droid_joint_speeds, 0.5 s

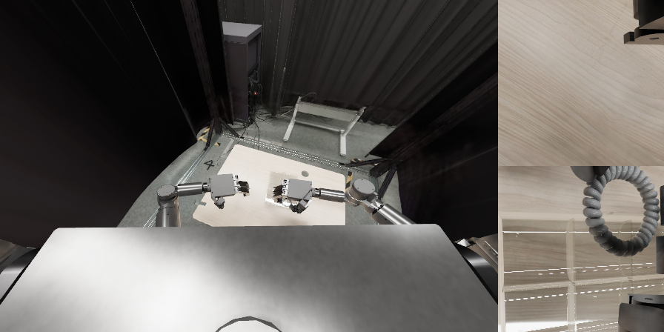R joints -98 70 -118 97 100 -45 86, 307 -190 101, -21 10 -97, -72 -69 8, 35, tips -59 -69 134, -68 -112 134, -43 -128 131, -5 -90 64. L joints -80 -118 -115 95 -51 -95 -59, 333 90 131, -9 15 -98, 64 -75 -17, 108, tips -60 56 144, -86 177 130, -64 203 126, -11 105 32. Torso joints 11. Base. Camera 59 -1 797, 57 0 -82, -1 -100 0

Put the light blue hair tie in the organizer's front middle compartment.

[0.09, 0.00, -0.06, -0.08, 0.04, 0.01, 0.01, 0.80, 0.000, 0.000, 0.000, 0.000, 0.000, 0.000, 0.000, 0.000, 0.000, 0.000, 0.000, 0.000, 0.00, 0.00, 0.00, 0.00, 0.00, 0.00, 0.00, 0.15, 0.000, 0.000, 0.000, 0.000, 0.000, 0.000, 0.000, 0.000, 0.000, 0.000, 0.000, 0.000, 0.000, 0.000, 0.000, 0.002]
